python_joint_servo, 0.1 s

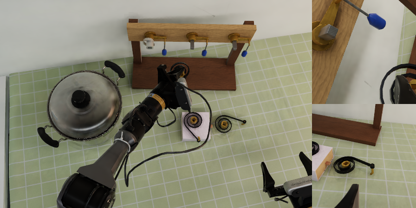R joints 7 -1 1 -6 23 2, 172 -289 153, 94 5 -34, 9 -99 8, 100. L joints -35 118 -78 33 -19 32, 472 -61 155, 68 -66 -33, -59 -20 -78, 20. Camera 95 74 987, 33 -5 -94, -15 -99 0
right.servo_j([0.115, -0.021, 0.011, -0.106, 0.409, 0.041])
right.gripper.move(0.100)
left.servo_j([-0.608, 2.054, -1.364, 0.579, -0.336, 0.550])
left.gripper.move(0.020)

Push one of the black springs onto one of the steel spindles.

left.servo_j([-0.604, 2.023, -1.321, 0.552, -0.480, 0.770])
left.gripper.move(0.000)
